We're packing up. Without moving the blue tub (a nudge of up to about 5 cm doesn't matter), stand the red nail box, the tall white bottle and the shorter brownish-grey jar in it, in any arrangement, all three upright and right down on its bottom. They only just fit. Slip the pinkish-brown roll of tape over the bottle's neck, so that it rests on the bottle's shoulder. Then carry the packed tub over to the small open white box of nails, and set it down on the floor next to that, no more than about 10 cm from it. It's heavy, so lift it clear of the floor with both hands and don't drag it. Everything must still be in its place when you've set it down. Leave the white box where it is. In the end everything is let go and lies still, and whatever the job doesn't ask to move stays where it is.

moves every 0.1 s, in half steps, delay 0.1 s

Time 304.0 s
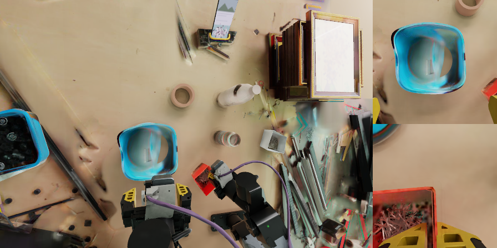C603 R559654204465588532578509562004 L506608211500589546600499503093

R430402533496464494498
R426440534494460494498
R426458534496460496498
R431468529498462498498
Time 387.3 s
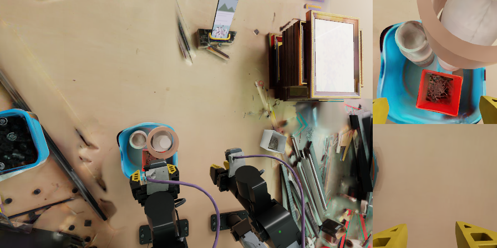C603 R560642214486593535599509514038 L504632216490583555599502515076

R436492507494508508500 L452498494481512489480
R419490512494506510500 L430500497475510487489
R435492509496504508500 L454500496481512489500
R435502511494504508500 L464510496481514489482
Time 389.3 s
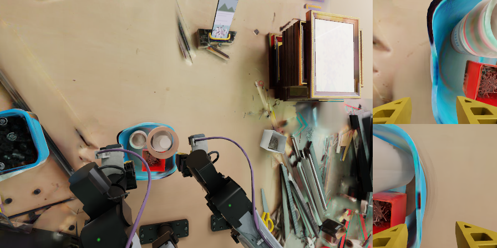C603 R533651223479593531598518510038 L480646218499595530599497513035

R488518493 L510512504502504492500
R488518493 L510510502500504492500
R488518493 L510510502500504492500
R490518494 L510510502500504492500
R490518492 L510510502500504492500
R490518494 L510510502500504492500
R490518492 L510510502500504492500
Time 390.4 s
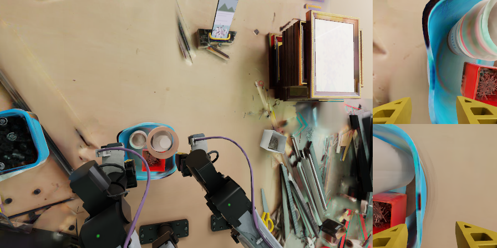C603 R533651223479593531598519510038 L481647219501595531599495511035

R490516494 L502502498
R492512494
R492512494
R492512494
R492512494
R492512494
R492512496
R494510496
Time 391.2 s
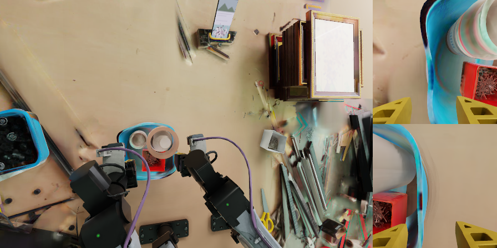C603 R533652223479593530598519510038 L481647219502595531599495511035

R498508498
R498504498
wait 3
R496512502 L500510502
R494520506 L502520506
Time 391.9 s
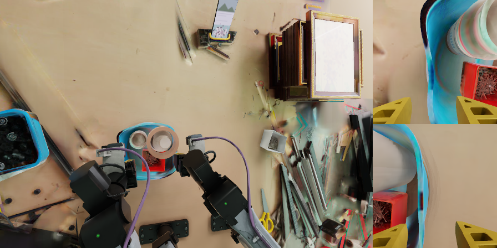C603 R532653223479593530598519510038 L481647219502595531599495511035

R491536512 L501534512
R489542513 L499542518
R489540515 L499540522
R491522514 L497524520
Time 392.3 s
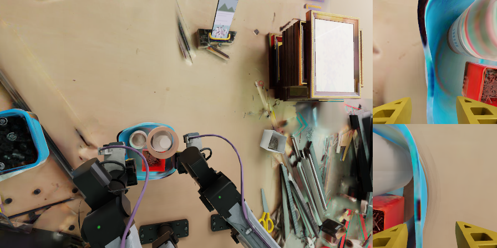C603 R531659224480594528598518510038 L481653219503596529599494511035

R489516513 L499518520
R491512512 L501516520
R494518510 L503520518
R496520508 L505520516
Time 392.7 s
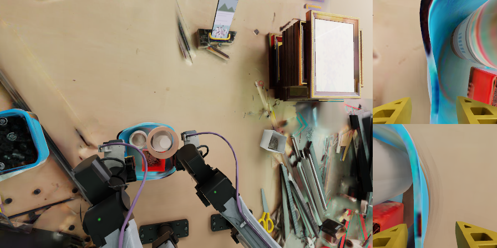C603 R530662225479593529598519510038 L480656220502595530599494511035

R496518508 L505518516
R494518510 L505516516
R494518508 L505518516
R496514506 L505514514
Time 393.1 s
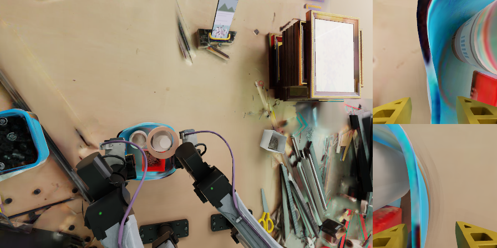C603 R529665226479593529598519510038 L480659222502595530599494510035

R498508504 L506508510
L506504508
R500502502500498500462 L506502508502496500464
R500502500500498500462 L506502506500496500464
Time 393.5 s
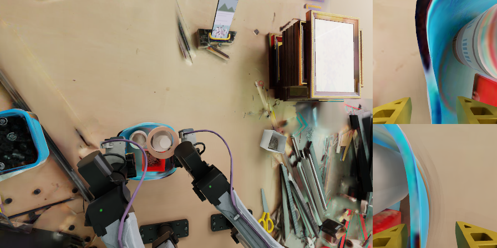C603 R529666227479593529598519510027 L480660222502595530599494510024

R500502500500498500486 L506500506500496500487
R504502502500498498494 L502502506500496504494
R506502502500498498494 L502502506500496504494
R504502500500498498494 L502502506500496504494
R504502500 L502502506
R504502502 L502500506
R504502502 L500502506
R506502500 L500502506
R504502500 L502502506
R504502500 L500500506
R504502502 L500500506
R504502502 L500502506
R504498502 L500498506
R504496502502500498494 L500494506504496504494
R506486502506500498494 L500484506508496504494
R506474502510500498494 L500472506512496505494
R504460502516502501494 L502458506518494505494
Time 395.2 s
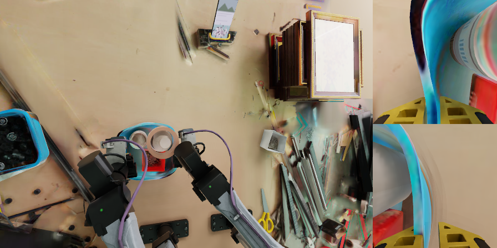C603 R528666227478593529598520510008 L481660222503595531599493510006

R504444502522502501494 L502442506522494505494
R504424502522502501494 L502422508520494503494
R504404506520502501494 L500404510520496503494
R503382512520502503494 L503382518520496503494
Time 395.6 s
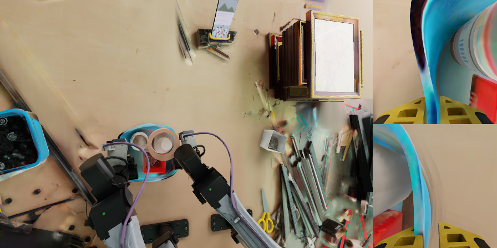C603 R529666225480593530598518509008 L482660221503595531599494510006

R505364516522502505494 L505360522522496505494
R517356525524502507494 L517352529526496505494
R531360528526502509494 L529354531530494507494
R557374527526500507494 L555370529528494505494
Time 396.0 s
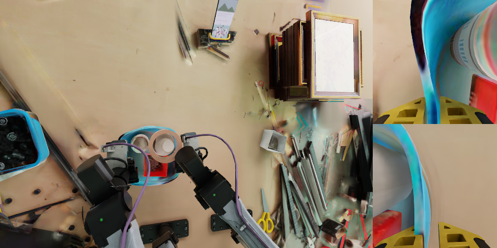C603 R530659223481594528598517509008 L483654220504596528599493509006

R573386526524500507494 L573384528528492505494
R583400526524498507494 L585398528528492505494
R585414524524498509494 L587408524528492505494
R563426519524498509494 L563420519526492505494
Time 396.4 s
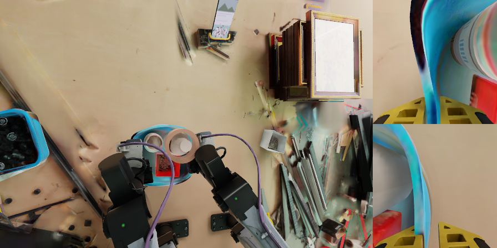C603 R542652225482594529598516508008 L494647221504595530599494508006

R561434517522496509494 L563430515524490505494
R567438519522496509494 L567434515524490505494
R555436521524496507494 L555434517526490505494
R563430521526496507494 L563430521528490503494
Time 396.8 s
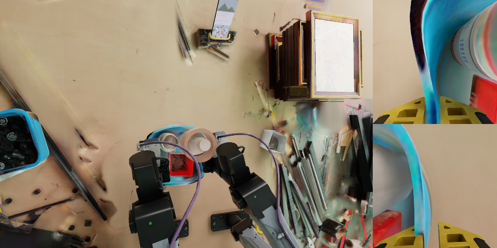C603 R554652224481594528598517507008 L506647221503596528600495508006

R567428525528496507494 L567428521530490503494
R555430527528496507494 L555430523530490505494
R563430525528496507494 L563432523530492503494
R567432527528496507494 L565432525530492503494
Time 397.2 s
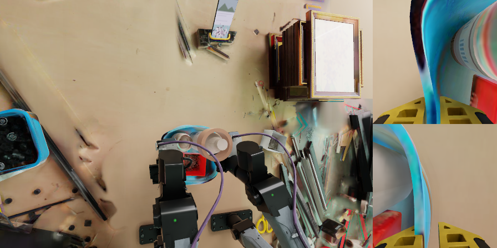C603 R565652224482594527598517507008 L517646221503596528600495508006

R555432527528496507494 L555432525530492503494
R563430527528498507494 L561432525530492503494
R567430527528498507494 L565432527530492501494
R555432529528498509494 L555432529530492503494
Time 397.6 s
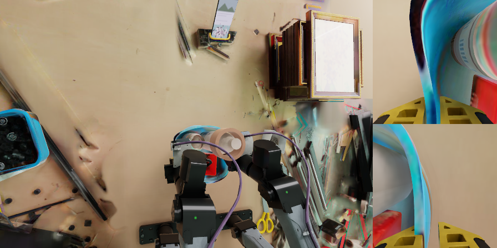C603 R575652224481595526598517508008 L528646220502596528599496509006

R563430529530500507494 L563432531530494501494
R569430531530500507494 L566432533528492501494
R557430531530500507494 L556434537528494501494
R565430531530502507494 L564436537528494501494
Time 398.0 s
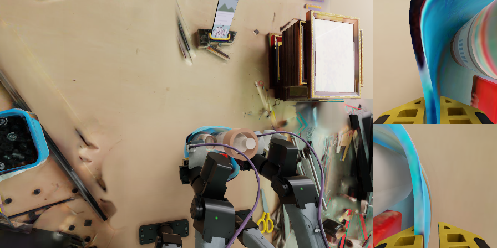C603 R586652224480594526598518509008 L539646220501596529600496509006

R568430533530500507494 L568436535526492501494
R558430535530498507494 L556434537526492501494
R564430535530498505494 L562438537526492501494
R566430539528494505494 L564438535524488499494
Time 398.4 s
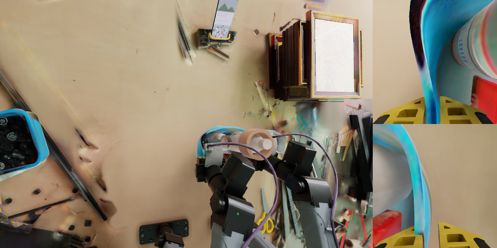C603 R598652223480594527598519506008 L550646220501595530600497506006

R554430543530494505494 L552438537526486501494
R562430543530494505494 L560440537526486499494
R564432541528492505494 L562442533526486499494
R550432540528492505494 L550442534524486499494
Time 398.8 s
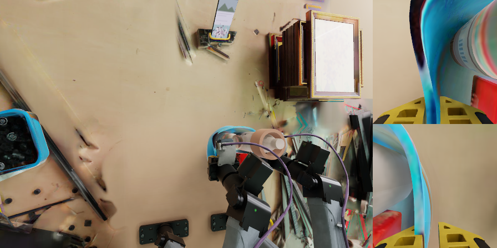C603 R608652223480594527598519506008 L560645220501595530600497506006

R550438538528494505494 L548450534524488499494
R542444534528494505494 L540454532524488501494
R534444536528494507494 L533454532524488501494
R528450535528494505494 L526460533524488501494
